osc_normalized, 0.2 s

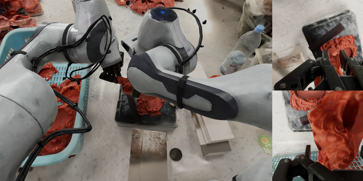R 448 -57 306, 5 19 -98, -94 33 2, 88. L 496 2 314, -9 -11 -99, 77 -64 0, 25. Camera 84 26 954, 47 -11 -88, -24 -97 0

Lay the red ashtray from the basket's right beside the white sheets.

[0.000, 0.002, 0.000, 0.000, 0.000, 0.000, -0.99, 0.000, 0.000, 0.000, 0.000, 0.000, 0.000, 1.00]
